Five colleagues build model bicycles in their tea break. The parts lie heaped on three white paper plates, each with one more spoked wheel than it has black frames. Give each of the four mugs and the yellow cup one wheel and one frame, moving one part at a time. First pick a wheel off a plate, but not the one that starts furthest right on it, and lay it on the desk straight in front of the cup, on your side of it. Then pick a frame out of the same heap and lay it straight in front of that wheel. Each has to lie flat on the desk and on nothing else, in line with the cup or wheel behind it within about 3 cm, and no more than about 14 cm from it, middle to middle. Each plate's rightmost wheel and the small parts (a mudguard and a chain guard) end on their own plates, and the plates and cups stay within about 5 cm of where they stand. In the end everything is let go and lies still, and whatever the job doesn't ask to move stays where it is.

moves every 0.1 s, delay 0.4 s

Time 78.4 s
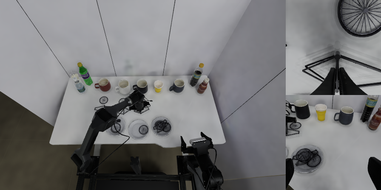C560 R561704308491547587599492515100 L493764372502600502595498530004

L498508504
L498508504
L498508504501499501514
L498507504501499500513
L498505503501499500509
L498503503
L498503500
L498503499
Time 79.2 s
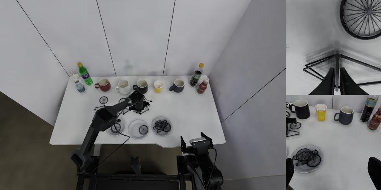C560 R561704308491547587599492515100 L493766373501600502595498530010

L499502498
L499501498
hold
hold
hold
